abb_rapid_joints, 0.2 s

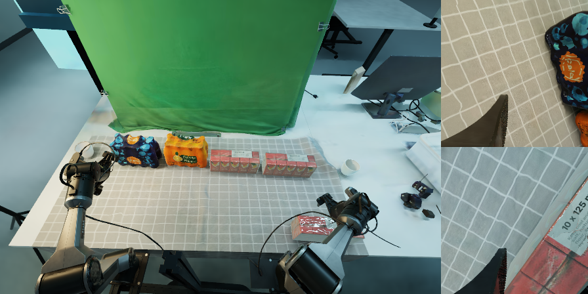R joints -49 69 -51 1 59 11, 170 -457 156, 21 -12 -97, -85 -51 -12, 99. L joints 17 65 -59 8 56 -60, 270 401 227, 48 26 -84, 86 -33 39, 99. Camera -103 -32 890, 62 0 -78, 4 -100 3
T_ROB_R: MoveAbsJ [-48.9,69.5,-50.5,1.1,58.7,10.7], vmax, fine, tool0;
T_ROB_R: g_MoveTo 99.2;
T_ROB_L: MoveAbsJ [17.2,64.8,-59.5,8.4,56.3,-60.0], vmax, fine, tool0;
T_ROB_L: g_MoveTo 99.2;

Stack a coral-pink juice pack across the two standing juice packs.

T_ROB_R: MoveAbsJ [-53.9,74.2,-52.7,2.1,62.4,24.6], vmax, fine, tool0;
T_ROB_L: MoveAbsJ [22.8,51.2,-45.5,0.8,51.3,-46.0], vmax, fine, tool0;
